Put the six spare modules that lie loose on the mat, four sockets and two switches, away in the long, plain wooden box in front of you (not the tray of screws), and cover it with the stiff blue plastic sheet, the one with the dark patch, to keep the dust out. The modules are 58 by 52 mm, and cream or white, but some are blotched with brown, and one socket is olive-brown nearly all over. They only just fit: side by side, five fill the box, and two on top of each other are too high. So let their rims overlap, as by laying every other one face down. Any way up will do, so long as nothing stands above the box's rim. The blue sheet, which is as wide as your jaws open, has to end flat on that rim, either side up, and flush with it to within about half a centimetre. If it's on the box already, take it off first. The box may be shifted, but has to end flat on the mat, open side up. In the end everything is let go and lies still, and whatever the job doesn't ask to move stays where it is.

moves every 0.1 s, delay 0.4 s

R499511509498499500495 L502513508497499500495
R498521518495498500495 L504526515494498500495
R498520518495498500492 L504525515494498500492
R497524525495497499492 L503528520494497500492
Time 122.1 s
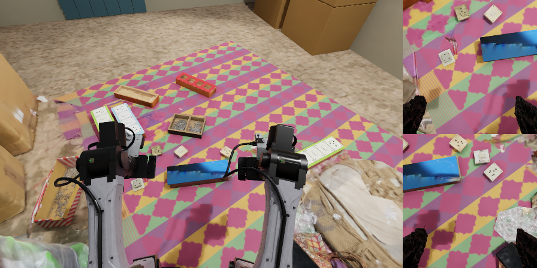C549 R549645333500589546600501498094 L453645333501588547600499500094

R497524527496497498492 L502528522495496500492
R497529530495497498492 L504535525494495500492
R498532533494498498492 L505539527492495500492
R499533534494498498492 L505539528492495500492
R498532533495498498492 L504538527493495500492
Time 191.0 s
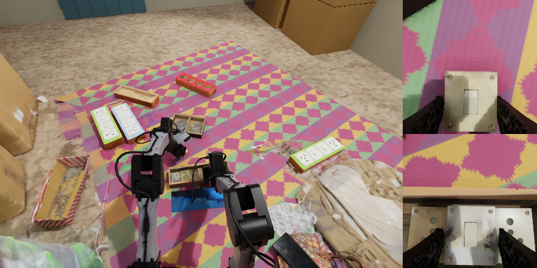C549 R517713371490579561599499517059 L476718402530590531574499432055

L501499500500500500495
R500487499 L501486500500500500506
R500474499 L501473500
R503462494495500501500 L501460501501494499500
R506451490491500502500 L501454501502489498500
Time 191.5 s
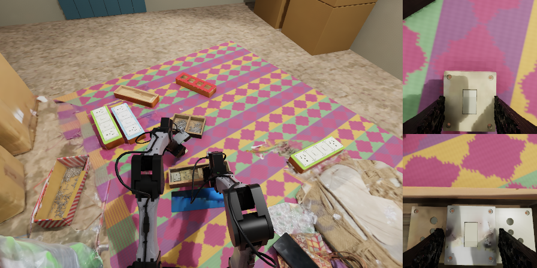C549 R517713371490579560599499517059 L476718402530590531574499432051

R515456477486500503500 L503452494502483497500
R524471463481500503500 L503443492504478497500
R523490459481500502500 L505447494506481498500
R522499453479499502500 L511457487506481498500
R520497452479498502500 L515470481505480498500
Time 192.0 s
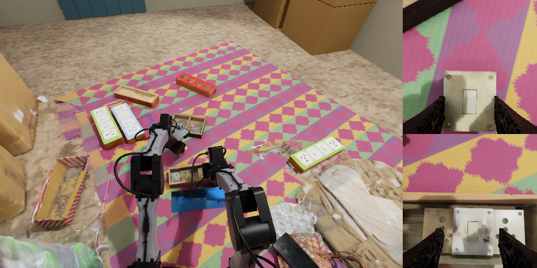C549 R516705372489582556598501518059 L475712402529590531577497436051

R518491461484498502500 L513481482504482498500
R520488461484498503500 L515481485507480498500
R520488458482498503500 L516480486510478498500
R517489462485498503500 L512481488509480498500
R516498461483498503500 L515479487511478498500
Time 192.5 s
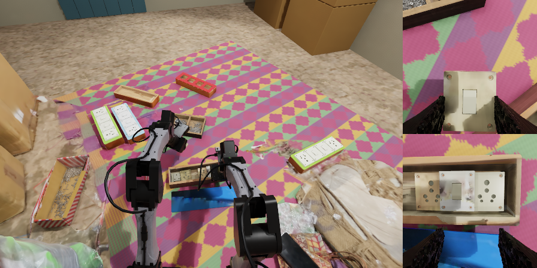C549 R526703360488593536599507515059 L478699395524590536588496454051

R514508460481497504500 L516479486512476497500
R510518467482498503500 L517483477511473497500
R505527476484498503500 L519481477512472497500
R500522483488498502500 L512481489512477497500
R499513485492499502500 L508482493512478497500
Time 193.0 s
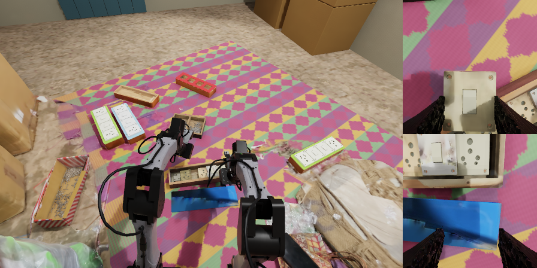C549 R534702350485597519598512514059 L485698385516590541596495472051

R499504487495500502500 L504484494511479497500
R499502488495500502500 L504487491510480498500
R500502488495500502500 L506486491510483498500
R500502488495500501500 L505488495510486498500
R500502488495500501500 L501491498509488499500
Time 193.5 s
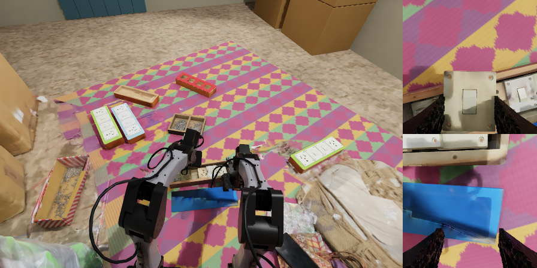C549 R536709346484598507598515514059 L493697375507588546600494495051

R499502489496500501500 L499493500509490499500
R500502491497500501500 L499493500509492499500
R500502494 L500493500509493499500
R500500497 L501492500509493499500
L502490502509494499500
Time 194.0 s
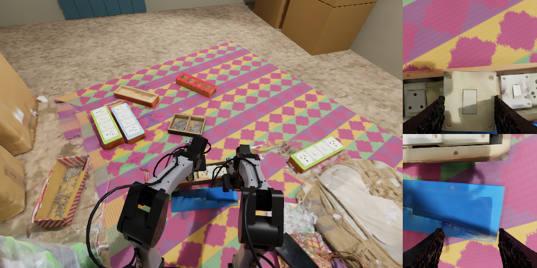C549 R536709345483598505598516514059 L496698370501588548599494509051

L501488503509495499500
L499487505509496499500
L498487505509496499500
L498487504508496499500
L498486504508496500500
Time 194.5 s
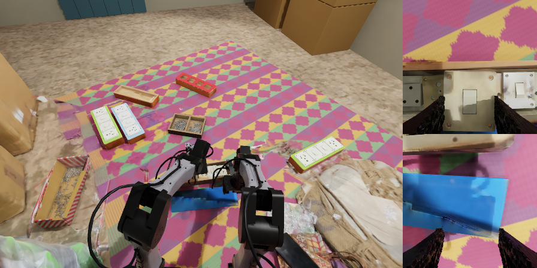C549 R536709343482598503598517514059 L497701368499587548599494513051

L499487504507497500500
L500491504505498500500
L500498502
hold
L500502499
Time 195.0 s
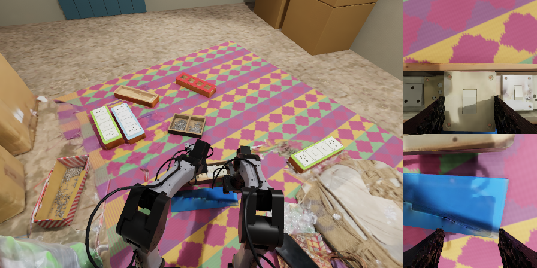C549 R536709343482598503598517514059 L496699368498585552599493516051

L500502499
L500502499
hold
hold
L500502499
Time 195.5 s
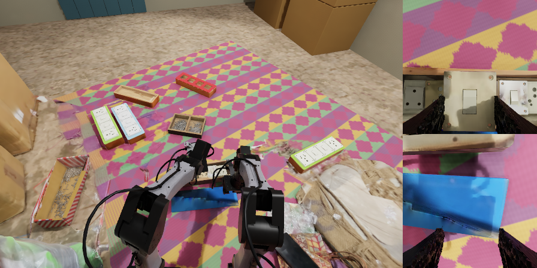C549 R536709343482598503598517514059 L496697369497583555598493517051

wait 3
L501511497497501501500
L502520495495501502500
L501528494493501502500
L501533495492501503500
L501529496493501503500
L501527497493501502500
L501523498494500502500
L501522498495500502500
L501522498495500502500
L501519499495500502500
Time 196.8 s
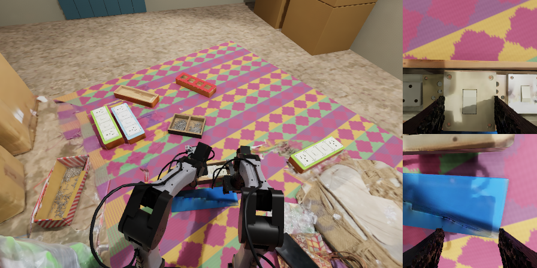C549 R536709343482598503598517514059 L496703367495586551598496517051

L500520499495500502500
L500518499495500502500
L500517499496500501500
L500517499496500501500
L500516500496500501500
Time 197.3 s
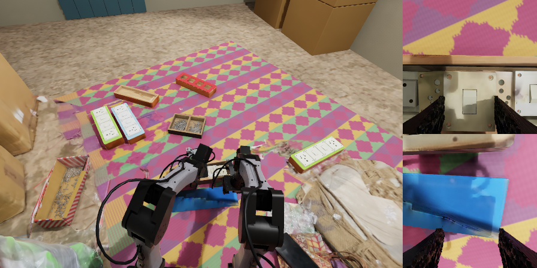C549 R536709343482598503598517514059 L496708367493588547599498517051

L500515499496500501500
L500513499496500501500
L500510500497500501500
L500510500
L500510500
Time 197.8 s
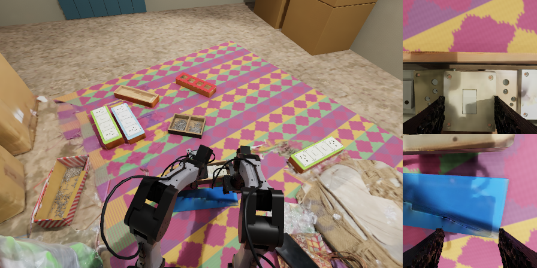C549 R536709343482598503598517514059 L496711366493589545599500517051

L500508500
L501503501
hold
hold
L501498501
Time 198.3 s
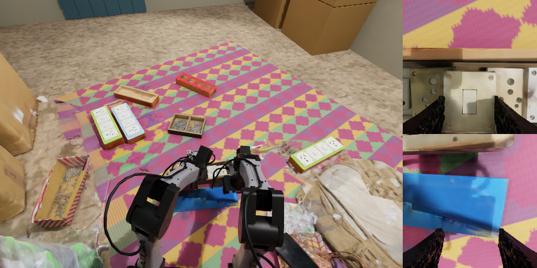C549 R536709343482598503598517514059 L496713366492590543599501517051

L501498501
L501498501
hold
hold
L499501498
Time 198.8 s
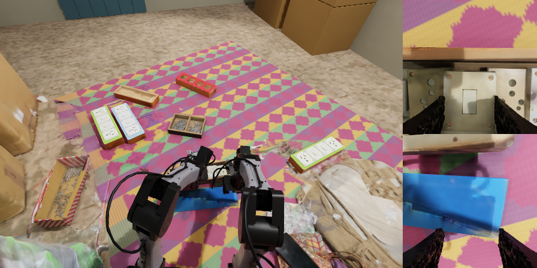C549 R536709343482598503598517514059 L496714366491590543599501517051

L500501498
hold
hold
hold
L500501500500500500514
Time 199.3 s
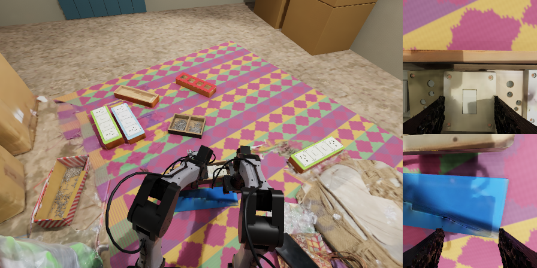C549 R536709343482598503598517514059 L496713367491590543599501517051

L500501500500500500506
hold
hold
hold
hold
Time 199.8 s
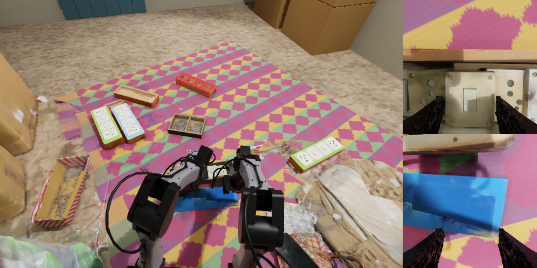C549 R536709343482598503598517514059 L496713366492590543599501517058

hold
L500486500
L500471500
L496458493496501497500
L493449485493502495500
L484457470490502493500
L477467460489502492500
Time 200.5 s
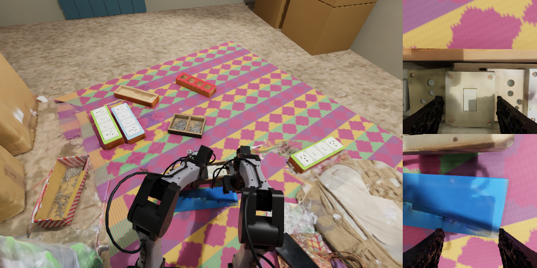C549 R536709343482598503598517514059 L496713366491590542599502517057

L474481452487503493500
L481492459489504495500
L482500455488505495500
L481500454488506494500
L477498449487505493500
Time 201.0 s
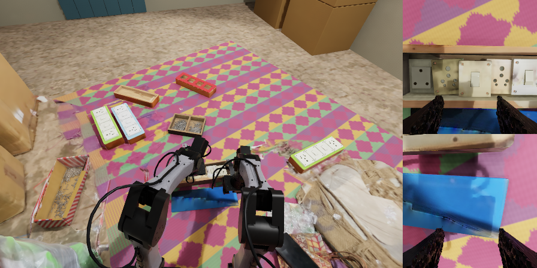C549 R536709343482598503598517514059 L493699362498593536598496517057

L482495459490505494500
L487502462490505494500
L490510464490506494500
L489514464490505494500
L491509470492505495500
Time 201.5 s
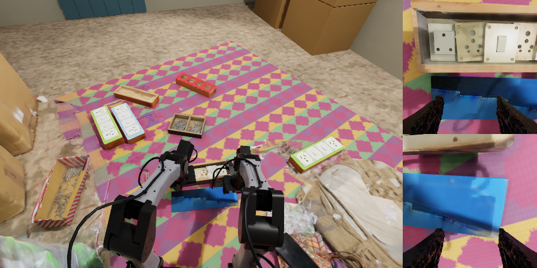C549 R536709343482598503598517514059 L485699349505597523598491517057

L496507479495505496500
L499507485497504496500
L499509487498503497500
L499509490498503497500
L499509492499503497500
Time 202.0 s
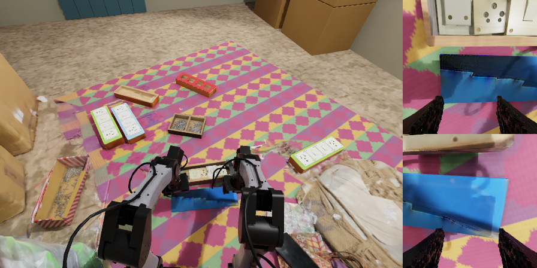C549 R536709343482598503598517514059 L481703340511599512598487516057

L500510495499502497500
L500512494499502497500
L500512494498502498500
L500510494498502498500
L499508494
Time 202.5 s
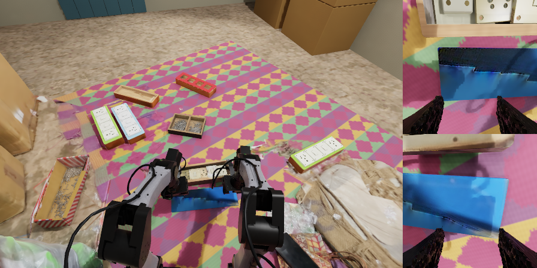C549 R536709343482598503598517514059 L480705337513599509598486515057

L499506494
L499505493
L499505493
L499505493
L499504494
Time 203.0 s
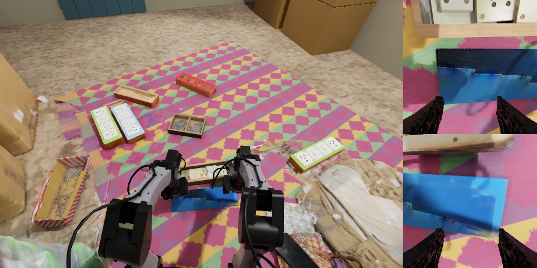C549 R536709343482598503598517514059 L481707338514599509598485514057

L500502497
hold
hold
hold
hold
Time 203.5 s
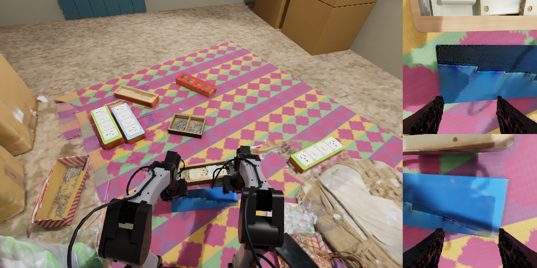C549 R536709343482598503598517514059 L480709336515599507598484514057

hold
R499506500500501500535 L500505500501500500537
R499513501500501500535 L500512501501500500537
R498518501500501500518 L501517502501500500519
R499520502 L501517505
R499517503 L501514505
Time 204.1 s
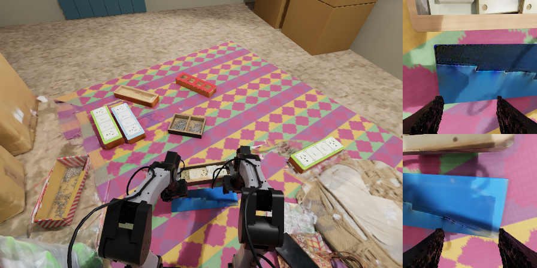C549 R536709343482598503598517514067 L480709336516599507598484513066

R499517503 L501513505
R498518502 L501512504500501500500
R498518500497502500500 L501511503
R498519499496502500500 L500512501
R498519499496501500500 L500511501
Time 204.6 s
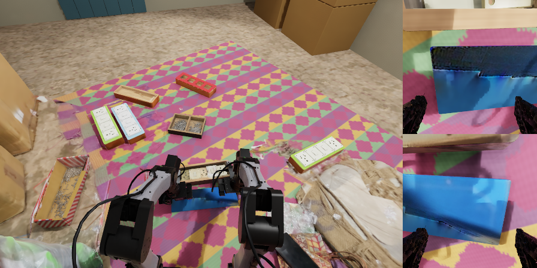C549 R536713343482598505598517514093 L480714336516598508598483513093

R498518499496501500500 L500510501
R498518498496501500500 L501510501
R498518498497501500500 L500510501
R498516498497501500500 L500509501
R498515497496501500500 L500507501
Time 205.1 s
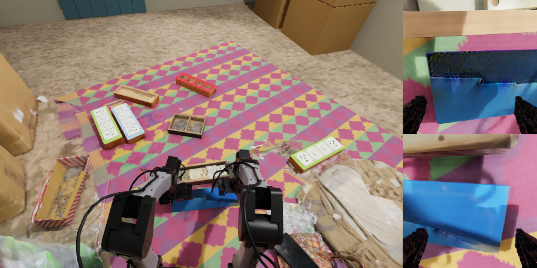C549 R536715344483598506598517513093 L481717336516598508598483512093

R498513498496501500500 L500504501
R498512497496501500500 L500504500
R498511497496501500500 L500504499
R498511497496500500500 L500503500
R498510497497500500500 L500502500
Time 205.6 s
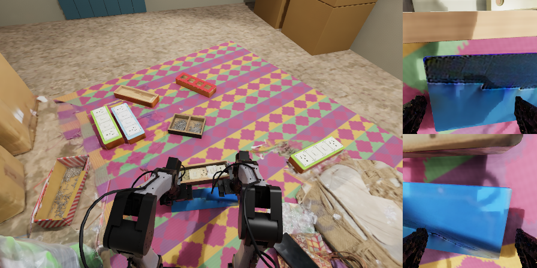C549 R536717344483598506598516513093 L481719337516598508598483512093

R498505499 L500502500
R499503499 L500502500
R499503499 L500502500
R499503499 L500502500
R499503499 L500502500
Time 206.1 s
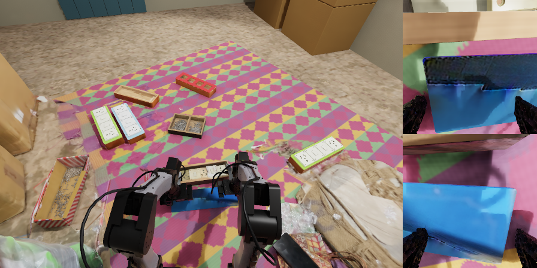C549 R536719343483598503598517512093 L481719337516598508598483512093

R499503499
R499503499 L500502500
R499503499
R499503499 L500502500
R499503499 L500502500
R499503499
R499505499499499500495 L500504500499500501495
R499506499499499500495 L500505500499500501495
R499507499499499500494 L501506500499500500494
R498507499499499501494 L502506500499500499494
R498507499499499501494 L503506500500500499494
R497507498499499502494 L504506500500501499494
R496507498499499502494 L504506500500501499494
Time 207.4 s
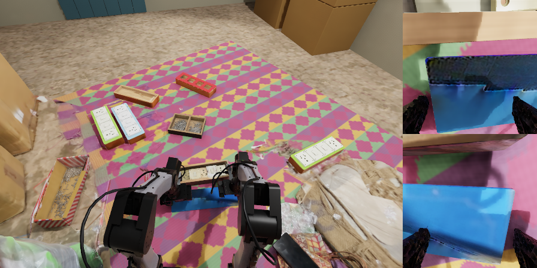C549 R536720344483599504598516512088 L480720337515599508598484512088

R496507498499499502494 L504507500500501498494
R495507497499499502494 L506506500500501498494
R495507497498499503494 L507506500500501497494
R495506497498499503494 L508506500500501497494
R494506497498499503494 L508505500500501497494
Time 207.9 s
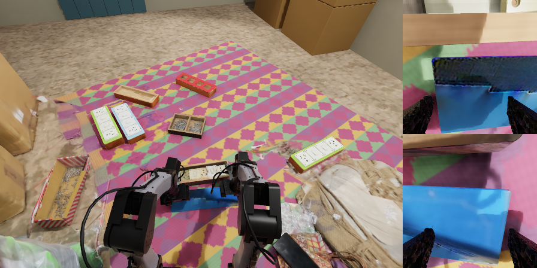C549 R537720344485599504598515512078 L479720337513599507598486513078

R494506496498499503494 L509505500500501496494
R493505496498499504494 L510505500500501496494
R493505496498499504494 L510505500500502496494
R493505496498499504494 L510504500500502496494
R493505495498499504494 L511504500500502495494
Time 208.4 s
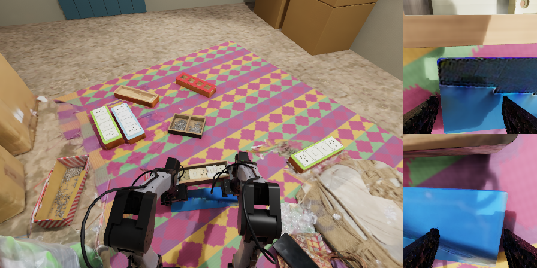C549 R537720344486599505598513512067 L478720337512599507598487514067

R493505495498500504494 L511504500500502495494
R493505495498499504494 L511504499500502495494
R492505495497499504495 L512504499500502495500
R491504495497499505500 L512504500500502495500
R491504495497499505500 L513504500500502495500
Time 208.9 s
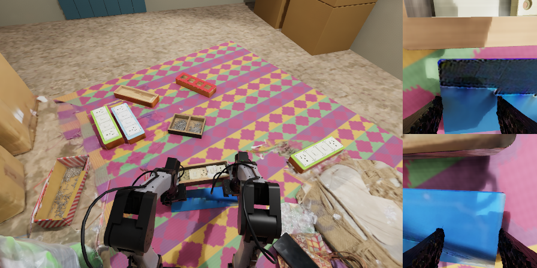C549 R537720345487599505598513512057 L477721337511599507598488514057

R490504494497499506500 L513504500500502495500
R490504494497499506500 L513503500500502495500
R490500494497499506500 L513499499500502495500
R491496492497499506500 L513495497500502495500
R491492492498499506500 L513491497500502495500
R491488492498499505500 L513487496500502495500
R491477492498499506500 L513477496500502495500
R491466491498500506500 L514466496501502495500
R491454491498499505500 L514454496501502495500
R492443494500500505500 L515443502504502494500
R493436497501500505500 L515439505505502494500
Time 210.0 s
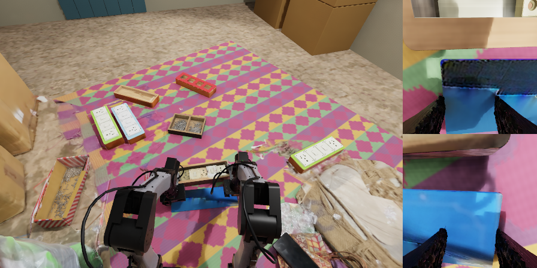C549 R538721345488599505599512512052 L477721337511599507598488514053

R493436494501500504500 L515440503504502494500
R492439490499499505500 L515443499503502494500
R493441486498499505500 L515445496502502494500
R493452485498499505500 L515456496503502494500
R493463485499500504500 L515467496503502494500
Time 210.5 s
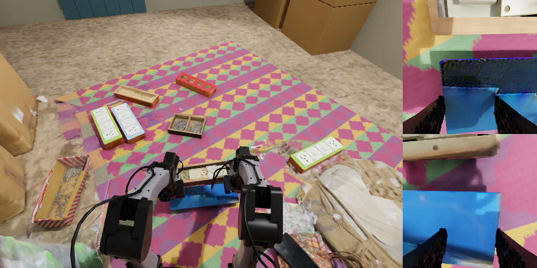C549 R538711345487599504599513512052 L477710336510599505598489514053

R493472485499500504500 L515476496503502494500
R493474488500500504500 L516478498504502494500
R493475491501499504500 L516478500505502494500
R494475492501499504500 L516478501505502493500
R494477493501499504500 L516480503505502494500
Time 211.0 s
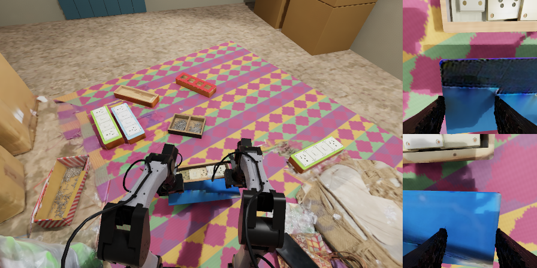C549 R537701345487599503598513511052 L476700336510599504598490515053

R493484493500499504500 L514486503504501494500
R492493492498499504500 L513494502502501494500
R491499492497499504500 L511498501501501495500
R491501493497499504500 L511499502501501495500
R491501494497499504500 L511499503501501494500
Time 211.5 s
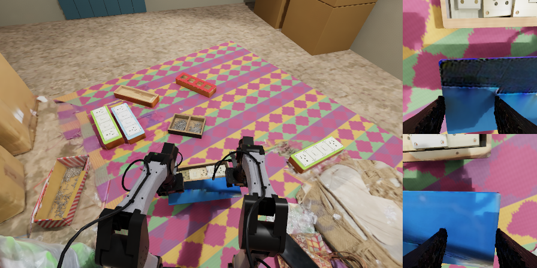C549 R538695345487599506599513511052 L477695335510599506599489513053

R491501494497499504500 L511499503501501494500
R491501495497499504500 L511499504501501494500
R491501495498499504500 L511499504501501494500
R491501495498499504500 L511499504502501494500
R491501495498499504500 L511499504502500495500
R491501495498499504500 L511499504502501494500
R491501495498499504500 L511499504502501494500
R491501495498499504500 L511499504502501495500
R491501495498499504500 L511499504502501494500
R488501507498498504500 L509499515502500494500
R486501519498498504500 L506499526502499495500
R483502532498497504500 L504499537501499495500
R479509536495496504500 L501505541499498495500
R476514535494496504500 L498509539498498495500
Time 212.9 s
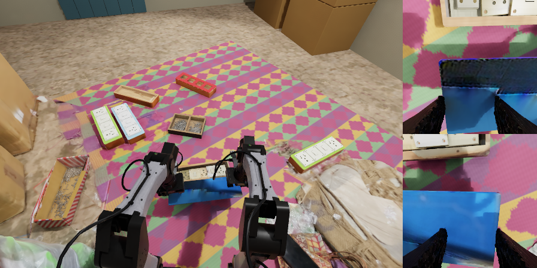C549 R538694344487599506599513511052 L477694335510599506599489513053

R475514533493497504500 L497509537498499495500
R476513532493497504500 L498507537498500496500
R476513531493497504500 L498507537498500496500
R479514518493498504500 L500509524498501496500
R479520510492498504500 L501515517497501496500
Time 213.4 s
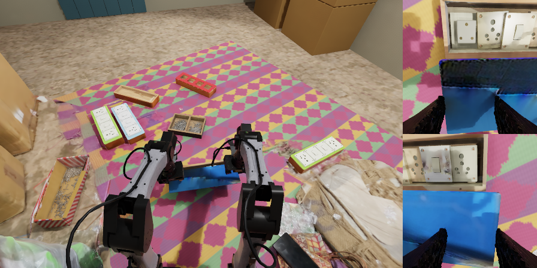C549 R537691359487599509598512514052 L476693348511599509598488516053

R479525507492498504500 L501520514497501497500
R480524507493498504500 L502519514497501497500
R481528504494498504500 L503523511497501497500
R481528502494499504500 L503524509498502497500
R482529502495499504500 L504524509499502497500
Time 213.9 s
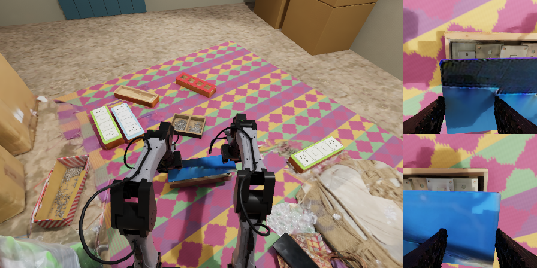C549 R534691371486599508598512516052 L474692359512599510597486518053

R482528502495499504500 L504523509500502497500
R482529502496498504500 L504524508500501497500
R482530502496498504500 L505525507500501497500
R482532502496498504500 L505528506499501497500
R482533503496498504500 L505529505498501497500
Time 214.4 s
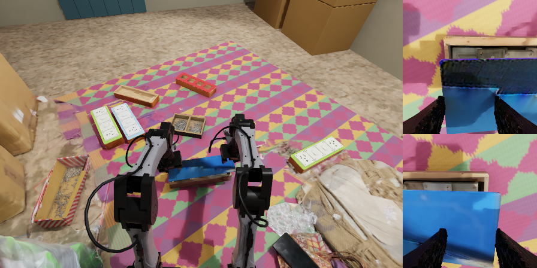C549 R534695373486599506598513516052 L473696361512599508597487518053

R482534503496498504500 L505530505498501497500
R481532502496498504500 L505528504498501497500
R481529501496498504500 L505525503498501497500
R481526500496498504500 L505522503498501497500
R481525500496498504500 L505521502498501497500
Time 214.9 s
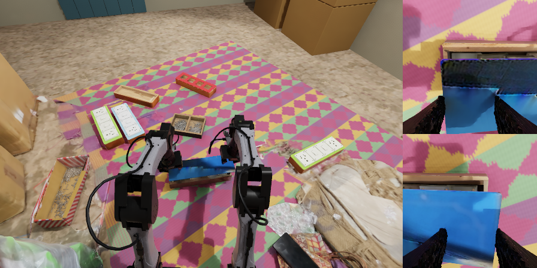C549 R534697373486599506598513516052 L473698363512599509597486518053

R481525500496498504500 L505521502498501497500
R481525499496498504500 L505521502498501497500
R481525499495498504500 L505521501498501497500
R481525499495498504500 L505521501498501497500
R481524499495498504500 L505521501497501497500
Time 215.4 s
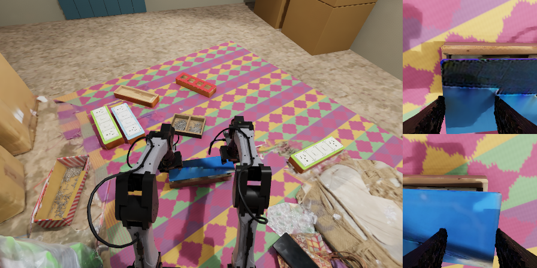C549 R534699374486599506598513516052 L473699363512599510597486518053

R481523499496498504500 L505520501498501497500
R481523499496498504500 L505520501498501497500
R481523499496498504500 L505520501498501497500
R481523499496498504500 L505520501498501497500
R481523499496498504500 L505520501497501497500
